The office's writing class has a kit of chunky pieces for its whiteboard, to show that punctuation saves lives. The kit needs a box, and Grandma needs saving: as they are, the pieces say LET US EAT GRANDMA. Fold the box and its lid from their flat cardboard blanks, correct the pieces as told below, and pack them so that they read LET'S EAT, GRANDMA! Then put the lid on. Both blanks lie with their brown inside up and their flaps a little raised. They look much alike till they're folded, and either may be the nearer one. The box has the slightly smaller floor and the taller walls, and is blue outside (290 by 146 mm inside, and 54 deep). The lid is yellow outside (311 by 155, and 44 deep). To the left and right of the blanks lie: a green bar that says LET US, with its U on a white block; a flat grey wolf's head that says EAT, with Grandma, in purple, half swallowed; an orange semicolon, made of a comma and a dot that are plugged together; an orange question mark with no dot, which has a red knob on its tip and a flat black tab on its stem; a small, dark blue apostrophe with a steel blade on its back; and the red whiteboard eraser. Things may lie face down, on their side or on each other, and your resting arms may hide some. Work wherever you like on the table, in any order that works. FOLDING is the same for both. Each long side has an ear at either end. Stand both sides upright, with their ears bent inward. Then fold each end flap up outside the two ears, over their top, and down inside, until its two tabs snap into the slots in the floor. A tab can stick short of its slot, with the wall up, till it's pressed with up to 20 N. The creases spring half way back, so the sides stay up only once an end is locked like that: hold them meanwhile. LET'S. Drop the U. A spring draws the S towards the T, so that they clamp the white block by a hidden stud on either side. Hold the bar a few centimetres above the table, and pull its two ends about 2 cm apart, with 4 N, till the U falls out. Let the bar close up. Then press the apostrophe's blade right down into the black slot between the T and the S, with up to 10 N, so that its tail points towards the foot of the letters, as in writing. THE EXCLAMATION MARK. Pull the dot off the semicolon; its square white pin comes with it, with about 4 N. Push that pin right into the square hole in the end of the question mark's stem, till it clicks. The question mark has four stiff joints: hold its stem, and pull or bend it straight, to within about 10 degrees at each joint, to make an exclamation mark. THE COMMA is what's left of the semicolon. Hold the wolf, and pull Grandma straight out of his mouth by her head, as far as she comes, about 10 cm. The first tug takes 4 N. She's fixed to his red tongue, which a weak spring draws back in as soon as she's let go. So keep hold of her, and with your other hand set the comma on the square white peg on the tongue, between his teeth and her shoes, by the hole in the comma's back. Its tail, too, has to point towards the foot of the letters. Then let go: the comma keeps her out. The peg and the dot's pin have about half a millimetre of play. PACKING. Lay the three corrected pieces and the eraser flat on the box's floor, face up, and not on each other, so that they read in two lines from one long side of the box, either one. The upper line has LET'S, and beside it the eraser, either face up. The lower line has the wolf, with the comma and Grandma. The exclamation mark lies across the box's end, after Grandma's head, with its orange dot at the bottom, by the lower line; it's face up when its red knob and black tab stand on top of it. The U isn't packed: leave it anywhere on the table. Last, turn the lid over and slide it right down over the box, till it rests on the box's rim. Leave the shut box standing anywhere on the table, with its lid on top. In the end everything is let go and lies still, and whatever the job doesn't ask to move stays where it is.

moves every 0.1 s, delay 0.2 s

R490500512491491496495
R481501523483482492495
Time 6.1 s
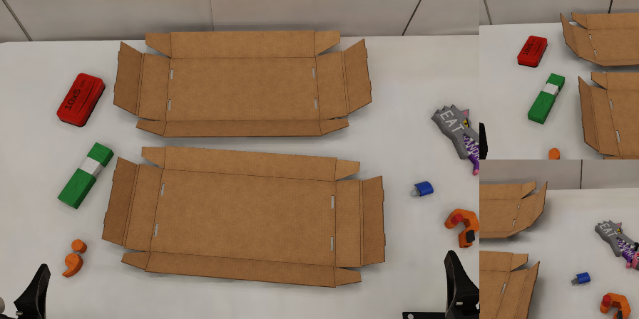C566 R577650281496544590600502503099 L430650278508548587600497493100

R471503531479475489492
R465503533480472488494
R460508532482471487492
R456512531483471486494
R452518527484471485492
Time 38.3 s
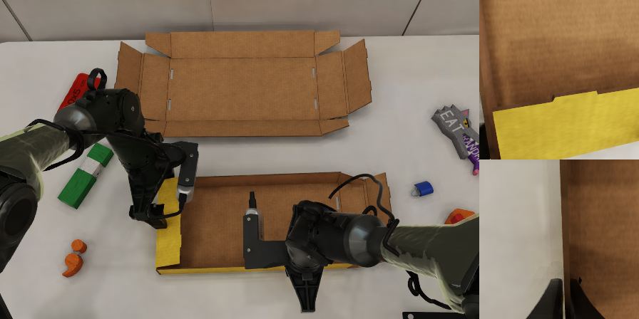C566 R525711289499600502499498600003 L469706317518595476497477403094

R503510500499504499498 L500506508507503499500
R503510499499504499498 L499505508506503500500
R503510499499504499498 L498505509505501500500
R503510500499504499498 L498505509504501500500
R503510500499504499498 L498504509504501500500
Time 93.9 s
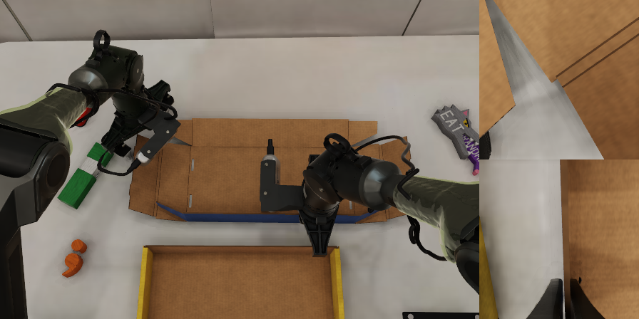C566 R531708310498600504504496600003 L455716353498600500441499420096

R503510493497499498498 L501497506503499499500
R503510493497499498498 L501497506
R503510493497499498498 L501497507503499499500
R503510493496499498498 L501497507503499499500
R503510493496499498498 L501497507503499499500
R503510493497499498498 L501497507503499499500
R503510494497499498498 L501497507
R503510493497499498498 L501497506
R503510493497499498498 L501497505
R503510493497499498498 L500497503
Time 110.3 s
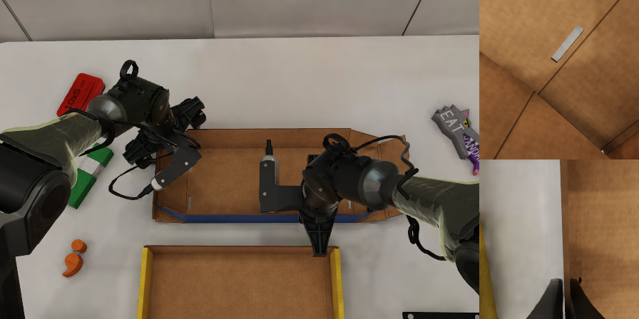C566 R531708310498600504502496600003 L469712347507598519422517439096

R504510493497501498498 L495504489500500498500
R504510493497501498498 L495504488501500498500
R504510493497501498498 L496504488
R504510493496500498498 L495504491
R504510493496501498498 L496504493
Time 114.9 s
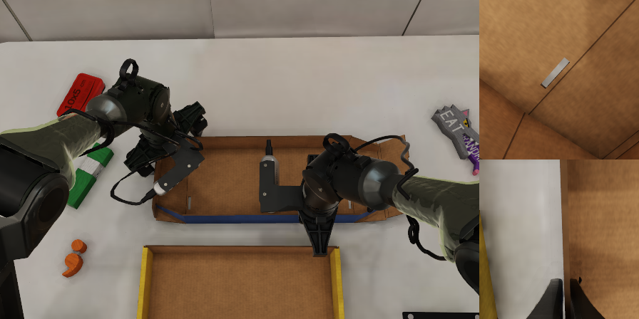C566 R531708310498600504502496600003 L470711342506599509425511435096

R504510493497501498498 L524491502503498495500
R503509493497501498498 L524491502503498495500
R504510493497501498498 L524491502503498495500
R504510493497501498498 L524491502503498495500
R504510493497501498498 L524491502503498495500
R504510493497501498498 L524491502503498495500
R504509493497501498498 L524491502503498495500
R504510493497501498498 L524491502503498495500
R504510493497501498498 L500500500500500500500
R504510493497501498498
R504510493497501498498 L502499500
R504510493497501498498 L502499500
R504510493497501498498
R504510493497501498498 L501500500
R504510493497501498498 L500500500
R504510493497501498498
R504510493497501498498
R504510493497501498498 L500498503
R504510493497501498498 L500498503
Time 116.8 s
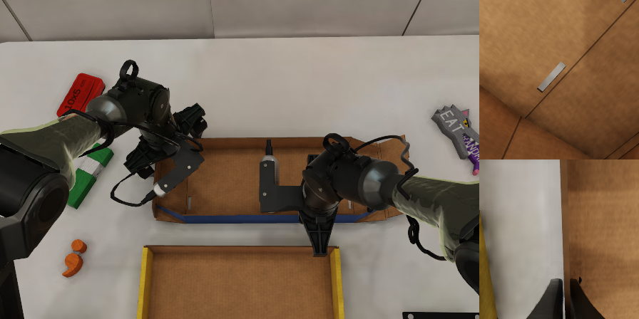C566 R531708310498600504502496600003 L470711342507599509425511435096

R504510493497501498498 L500498503
R504510493497501498498 L500498503
R504510493497501498498 L500498503
R504510493497501498498 L500498503
R504510493497501498498 L500498503
R504510493497501498498 L500498502
R504510493497501498498 L500499502
R504510493497501498498 L501499502
R504510493497501498498 L501499502
R504510493497501498498 L501499502
R504510493497501498498 L505496504
R503509493497501498498 L509492505502500498500
R504510493497501498498 L513490506502500497500
R504510493497501498498 L516487508503499496500
R504510493497501498498 L518487504501492498500
R504510493497501498498 L520487500499485500500
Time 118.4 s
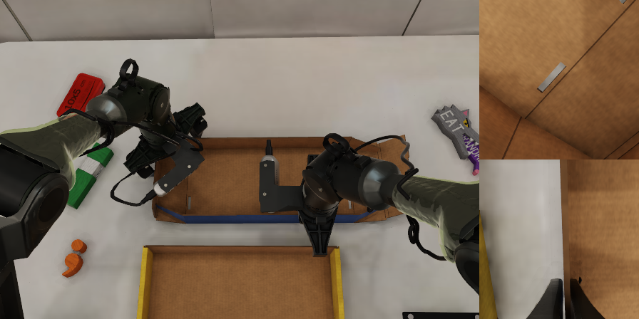C566 R531708310498600504502496600003 L470711342506600508425510434096

R504510493497501498498 L522487497497479502500
R504510493497501498498 L524488494495476503500
R503510493497501498498 L527488493495473502500
R502510494497502498498 L530487492496471500500
R502510495497502499498 L533487491497469498495
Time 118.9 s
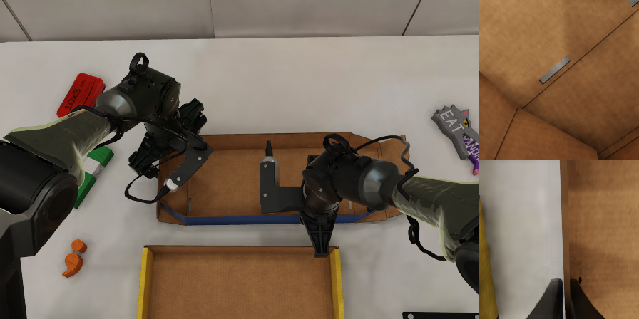C566 R531708309499600503501497600003 L470709341496600501440499420097

R501509495497502499498 L534490490497469497495
R501509495497502499498 L531496491497477496500
R501509495497502499498 L528501492498486495500
R501510495497502499498 L523503495499494495500
R501509495497502499498 L518502498501497496500
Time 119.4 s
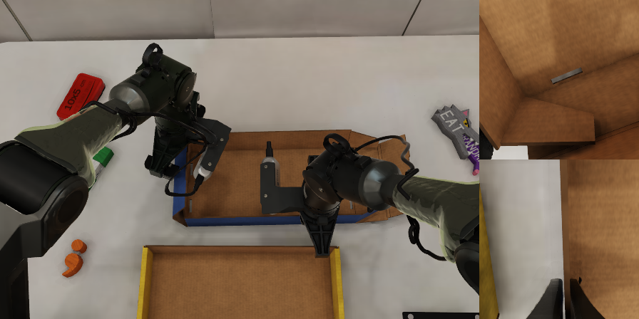C566 R531708309499600503500497600003 L475705339494600496468494405093

R501509495498502499498 L515501500501498497500
R501510495497502499498 L514500501502498497500
R501510495497502499498 L514500501502498497500
R501509495498502499498 L513500501502499497500
R501509495498502499498 L513500501502499497500
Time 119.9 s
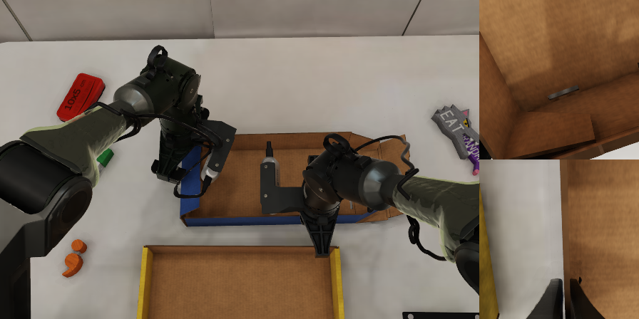C566 R531708309499600503500497600003 L476706338495600495469494405093

R501510495497502499498 L513500501502499497500
R501510495497502499498 L513500501502499497500
R501509495497502499498 L513500501502499497500
R501509495498502499498 L513500501502499497500
R501510495497502499498 L512500501501499497500
R501510495497502499498 L508499501
R501509495497502499498 L507499501
R501509495497502499498 L507499501
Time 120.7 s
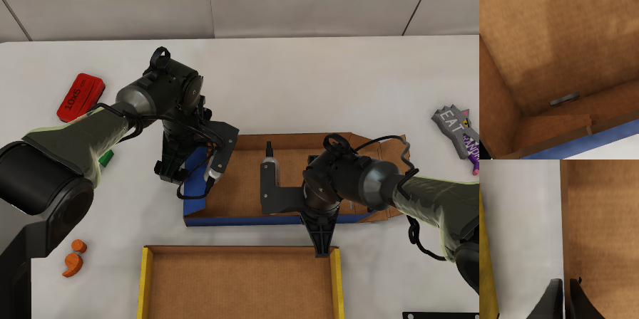C566 R531708309499600503500497600003 L477706337495600495469494405093

R501509495498502499498 L507499501
R501509495497502499498 L507499502
R501510495497502499498 L507499502
R501509495498502499498 L507499502
R501509495497502499498 L507499502
R501510495497502499498 L507499502
R501509495498502499498 L507499501
R501509495497502499498 L506499501
R501510495497502499498 L506499501
R501510495497502499498 L506499501
R501509495498502499498 L506499501
R501509495498502499498 L506499501
R501510495497502499498 L506499501
R501510495497502499498 L506499501
R501509495497502499498 L506499501
R501509495497502499498 L506499501
R501510495497502499498 L506496499495495494500
R501510495497502499498 L506492498489491489500
R501509495497502499498 L506488497486488485500
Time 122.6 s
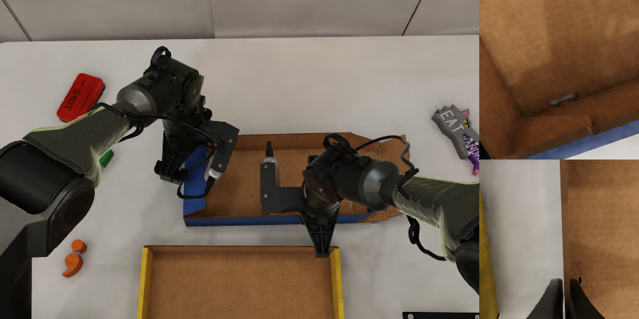C566 R531708309499600503500497600003 L477706337496600494469493405093

R501509495498502499498 L506484497486486483500
R501510495498502499498 L509484497489485487500
R500510495498502499498 L511486497492484492500
R500509495498502499498 L513488497494483496500
R500510495498502499498 L515489497495481497500
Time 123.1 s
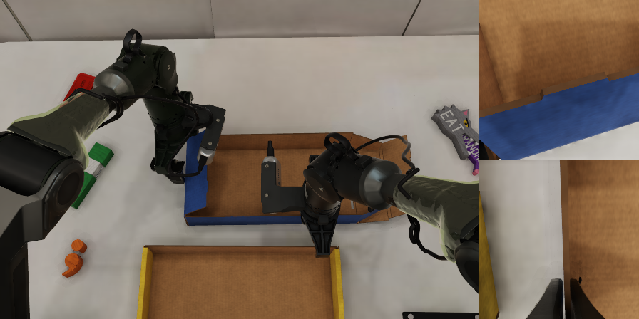C566 R532708309499600503501497600003 L477705337514597478485480403093

R500510495 L513495498500488498500
R500509495498502500498 L505502499506497499500
R500509495498502500498 L495506500508504501500
R500510495498502499498 L490508501507507501500
R500510495 L489506501504506502500
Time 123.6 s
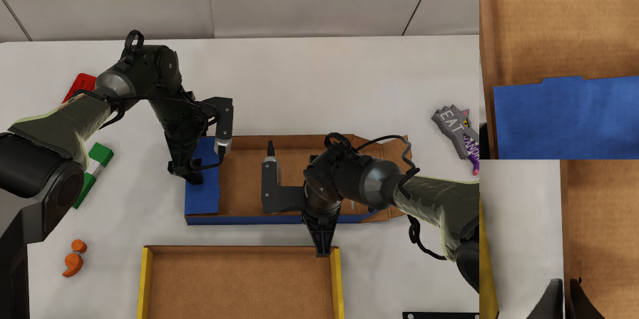C566 R532708309499600503501497600003 L483704336521596482498482402093

R500509496 L487504501502505502500
R500509495498502500498 L487502501502504503500
R500510495498502500498 L486502501501503503500
R500510495498502499498 L486502501501503503500
R500509495 L486501501501503503500
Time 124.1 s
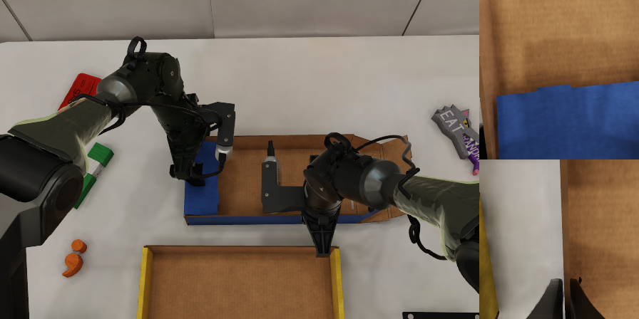C566 R532708309499600503501497600003 L484705336521596483495484401093

R500509495 L486502501501503503500
R500510495498502500498 L486502501501503503500
R500509495498502500498 L486501501501503503500
R500510495498502500498 L486501501501503503500
R500510495 L486502501501503503500
R500509495 L486501501501503503500
R500509495 L486501501501503503500
R500510495 L487501502502497504504
R500510495 L488501503502490505500
R500509495 L489500503502485505506
R500509495 L489498505503482506500
R500510495 L484498504502481507500
R500510495 L480498503501479508500
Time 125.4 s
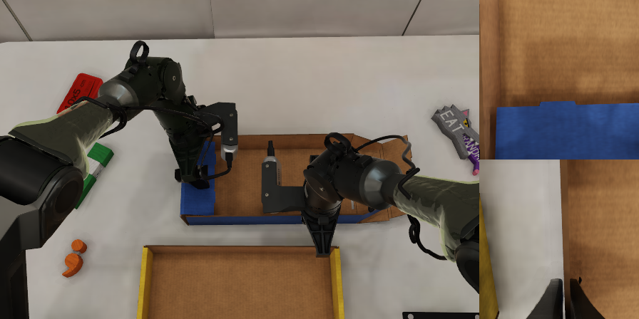C566 R532708309499600503501497600003 L485706336521597486510484402099

R500509495 L476498502500478509500
R500509495 L473498500499478510500
R500510495 L472499498498478510500
R500510495498502499498 L471500496497477510500
R500509495498502499498 L472500495496477510500
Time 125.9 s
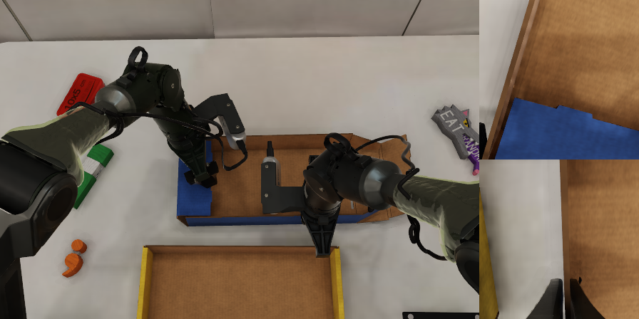C566 R532708309499600503500497600003 L483705336518598492541485410099

R500509495498502499498 L473500494496477509500
R500509495497503499498 L474500491495477509500
R501510495497504500498 L474500489494477509500
R501509496498505500498 L479501488493484507488
R501509497498506500498 L485502486493491504488
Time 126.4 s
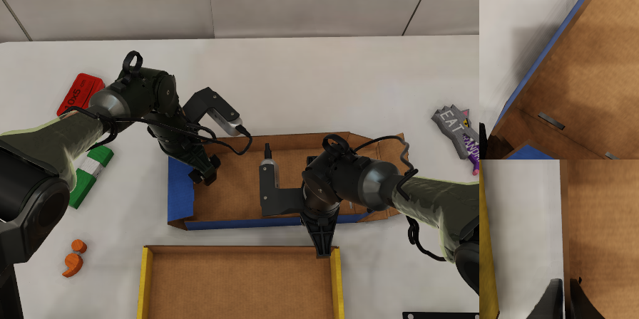C566 R531708309500600503497497600003 L480705336514599495569486429099

R501509497498507500498 L489502484493496502481
R501509498498507500498 L494503481493498501486
R501509498498507500498 L497504478491499501480
R501509498498508500498 L499505475490499500486
R501509499498509500498 L499510472495492507480
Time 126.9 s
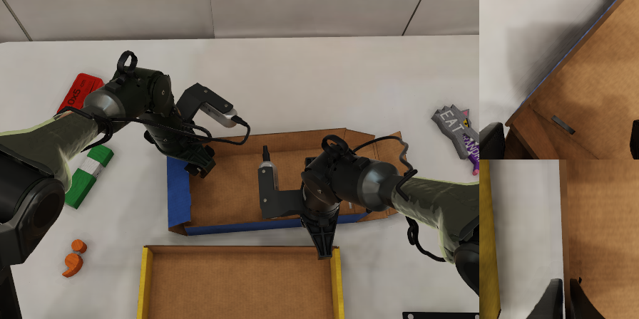C566 R532708308500600502494498600003 L479705337516599496575486435069

R500509499499509501498 L501516470499486513484
R500509499499509501498 L502518469498478513483
R499509501499509501498 L502518467495473510487
R498509502499509501498 L502520465491468507483
R497509503500510502498 L502522462489467506488
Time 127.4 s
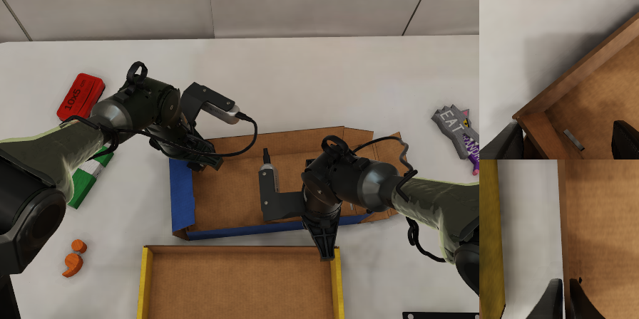C566 R533708307502600500493500600003 L479705339508599509591497458047

R496509504501510502498 L502524460488466506485
R496509504501510503498 L501527457487466507488
R495509505501510503498 L501526455486477507492
R494509506501510503498 L499526454485487506494
R494509506502511503498 L495527454484494507495
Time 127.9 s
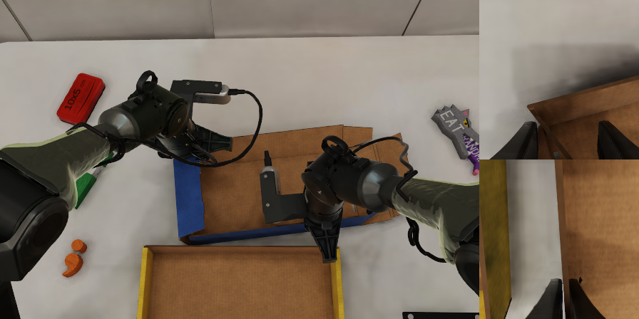C566 R533708306503600499492501600003 L481705340506599515600495495036

R493509507502511504498 L492527455484496507495
R493509507502511504498 L492527455484496507505
R493509507502511504498 L492527455484497507500
R493509507502511504498 L493527455484497507500
R493509507502511504498 L493527455484497507500
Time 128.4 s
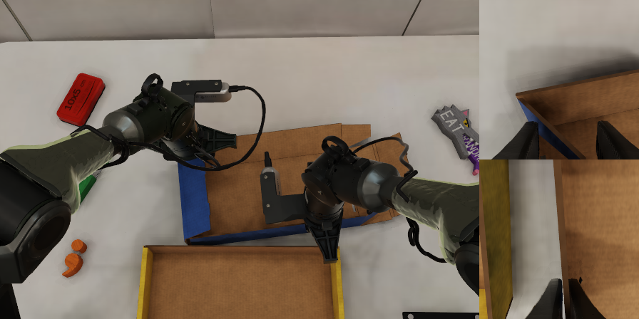C566 R534708306503600499492501600003 L481705340506599516600494497035

R493509507502511504498 L492527455484497507500
R493509507502511504498 L492527455484497507500
R493509507502511504498 L493527455484497507500
R493509507502511504498 L493527455484497507500
R493509507502511504498 L493527455484497507500
R493509507502511504498 L500500500500500500500
R493509507502511504498
R493509507502511504498 L499504495
R493509507502511504498 L498505493
R493509507502511504498 L498505493497500501500
R493509507502511504498 L498504495
R493509507502511504498 L499501498499500500500
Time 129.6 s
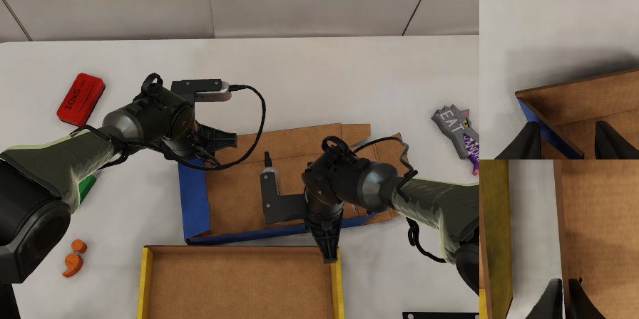C566 R534708306503600499492501600003 L482705340507599516600494498033

R493509507502511504498 L500500500
R493509507502511504498
R493509507502511504498
R493509507502510504498 L498501498
R493509507502510504498 L497502497
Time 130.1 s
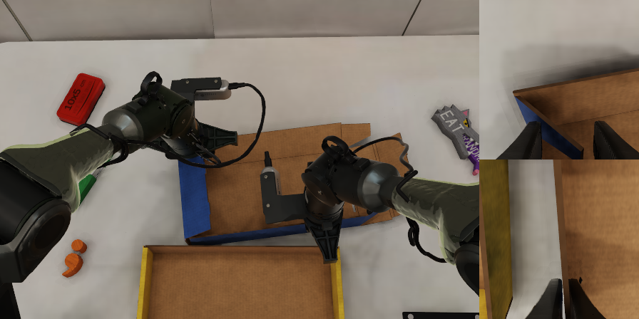C566 R534708306503600499493501600003 L482704341508598516600492499031

R493509507502510504498 L497501497
R493509507502510503498 L497501497
R493509507502510504498 L497502497
R493509506502511504498 L497502497
R493509507502510504498 L497501497
R493509507502510504498 L497501497
R493509507502510504498 L497501497
R493509507502510504498 L497502497
R493509507502510504498 L497502497
R493509507502510504498 L497501497
R493509507502510504498 L497498501
R493509507502510504498 L497495505500501502500
R493509506502510504498 L497491509
R493509506502510503498 L496488512
R494509506501510503498 L492478510
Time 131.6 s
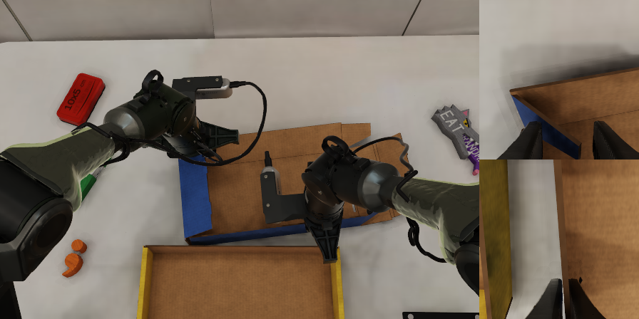C566 R533708306503600500494501600003 L483703342508599515600492499031

R494509505501509503498 L488470508
R494502505501508503498 L486465508
R494496504501508503498 L485462510
R494497504501508503498 L484469511504514504514
R495497503500506503498 L483477511504527507506
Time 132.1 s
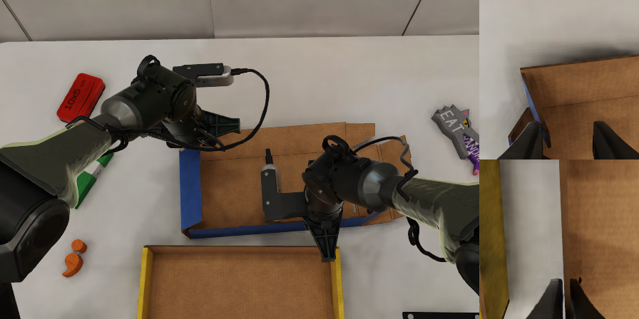C566 R533708307502600500497500600003 L483694343508599513600493498034

R495497502500505502498 L483485512504537510507
R495498502500504502498 L483489512504540510500
R496498502500503502498 L483493513504540511510
R496498501 L481497514504540511508
R496498501 L481497514504541511511
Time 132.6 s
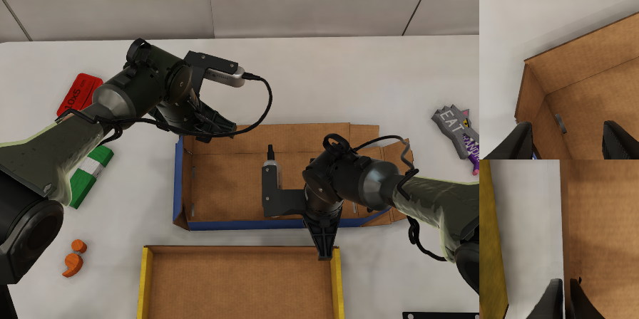C566 R533708307501600500500500600003 L482691344506599512589500455046

R497498501 L480496515504541511508
R497505501 L479496515503541511511
R497511501 L478496515503541511508
R497510501 L477496514503541511511
R497509501 L477496515503541511508
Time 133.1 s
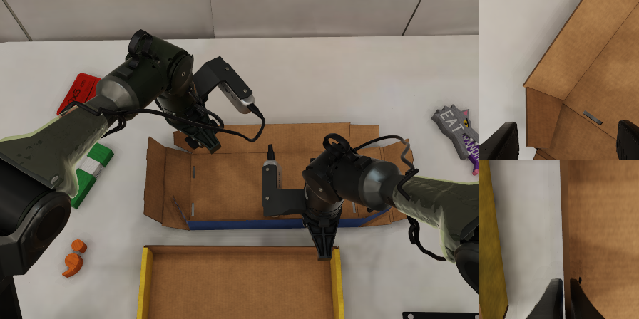C566 R533708308501600501500499600003 L481691346504599510551507414064

R497509501 L478496515502541510511
R497509501 L478496515502541510508
R497509501 L477496514501541510511
R497509501 L476496514501542510508
R497509501 L476495514501542510511
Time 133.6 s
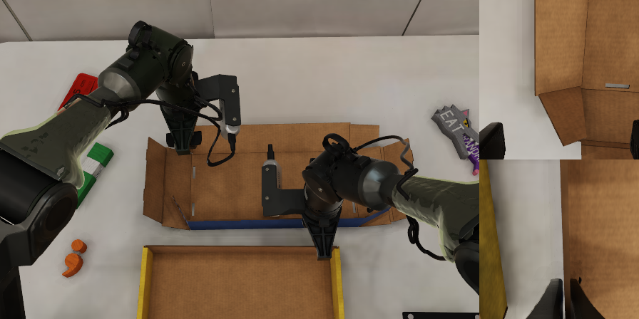C566 R532709308501600501501499600003 L479691348501600509495509401081

R497509501 L476495513501541509508
R497509501 L476495514501541509511
R497509501 L476496514501541509508
R497509501 L478496512501528507500
R497509501 L480496510502515506500
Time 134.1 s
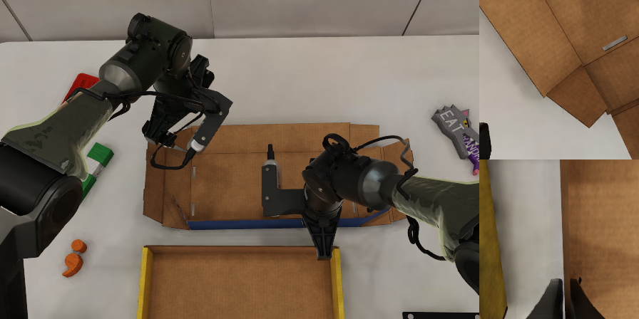C566 R532709308501600501501499600003 L476691350499600507437505422099

R497509501 L481496509502504504500
R497509501 L482495509502501504500
R497509501 L482495509502500504500
R497509501 L482495509502500504500
R497509501 L482496509502500504500
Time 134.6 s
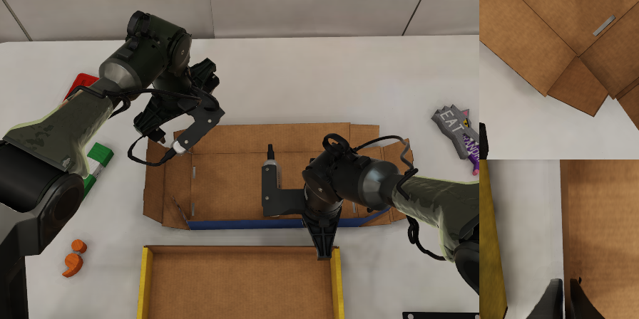C566 R532709308501600501501499600003 L476691350499600507431505427099

R497509501 L482496509502500504500
R497509501 L482496509502500504500
R497509501 L482496509502500504500
R497509501 L482496509502500504500
R497509501 L482496508502500504500
R497509501 L485496507502501503500
R497509501 L490497504
R497509501 L494497502
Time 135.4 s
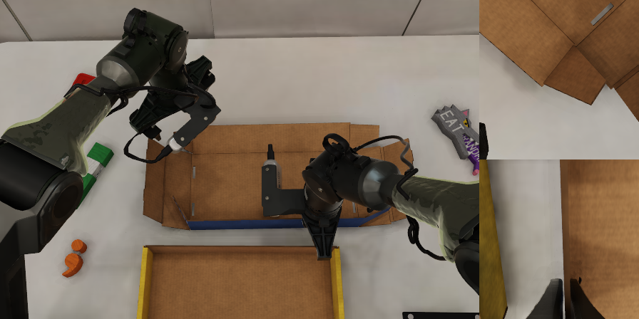C566 R532709308501600501501499600003 L473691352497600508431503428099

R497509501 L495497502
R497509501 L495497502
R497509501 L495497502
R497509501 L495497502
R497509501 L495497502
R497509501 L496497502
R497509501 L497498501
R497509501 L499498500
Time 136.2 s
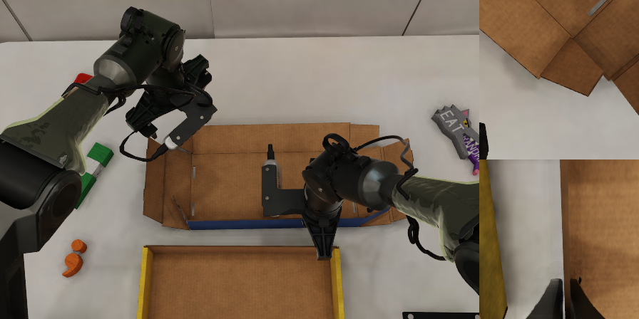C566 R532709308501600501501499600003 L472691352496600508431503428099

R497509501 L499498500
R497509501 L499498500
R497509501 L499498500
R497509501
R497509501
R497509501
R497509501
R497509501
R497509501
R497509501
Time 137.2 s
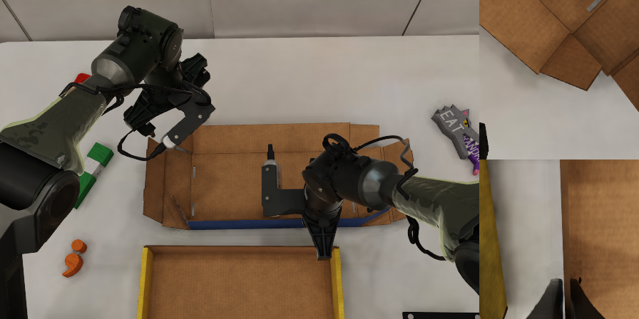C566 R532709308501600501501499600003 L472690352496600509431504428099

R497509501 L493503500499503501500
R497509501 L485507499498507502500
R497509501 L479509499498510502500
R497509501 L478510500499512501500
R497509501 L486517502501508500500
R497509501 L495524503501505499500
R497509501 L500529503
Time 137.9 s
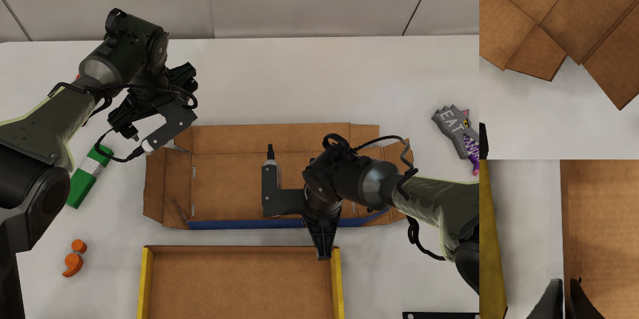C566 R532709308501600501501499600003 L463695351495600506423500437099

R497509501 L502533503
R497509501 L502536502
R497509501 L502537501
R497509501 L502537501
R497509501 L502537501
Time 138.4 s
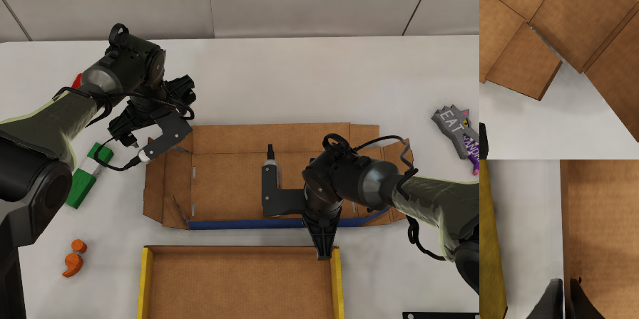C566 R532709308501600501501499600003 L463705352496600507422501438099

R497509501 L510525500499499502500
R497509501 L518514498497499504500
R497509501 L519505498497498503500
R497509501 L516502496498497502500
R497509501 L511502495498496502500
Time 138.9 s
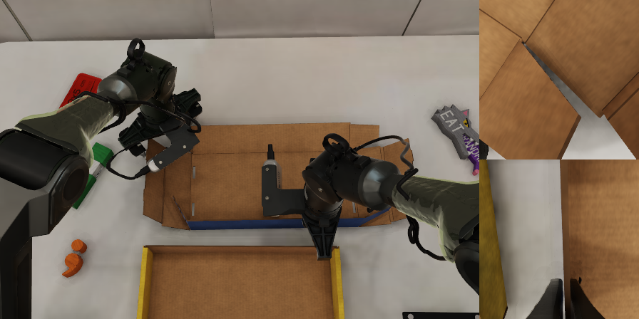C566 R532709308501600501501499600003 L467713352493600506421498438099

R497509501 L510503494497496502500
R497509501 L508504492497498501500
R497509501 L506505490498500500500
R497509501 L504505489
R497509501 L504505488500502499500
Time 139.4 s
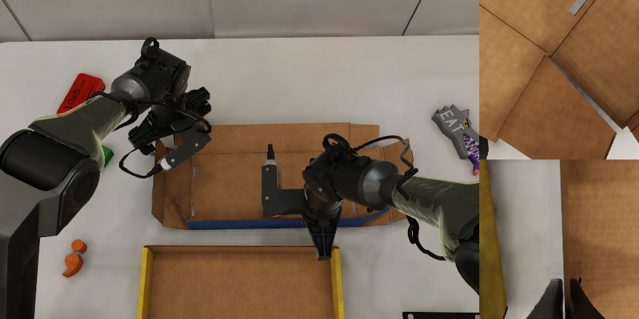C566 R532709308501600501501499600003 L468713351491600505423496437099

R497509501 L505502488503502495500
R497509501 L504501484505503492500
R497509501 L503501482505503491500
R497509501 L503502482504502491500
R497509501 L503504481502501492500
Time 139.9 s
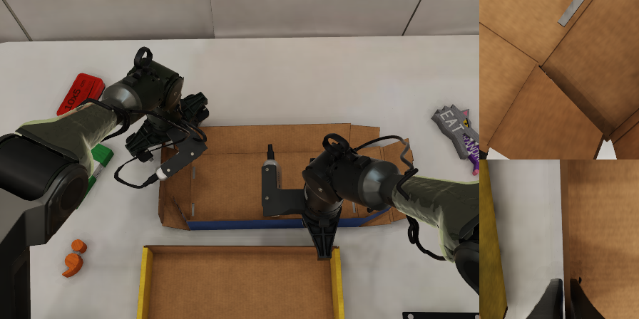C566 R532709308501600501500499600003 L468712349500599514422509439099

R497509501 L502505481502501493500
R497509501 L502506481501500494500
R497509501 L502507481499500496500
R497509501 L501508482498500498500
R497509501 L501509482498500498500
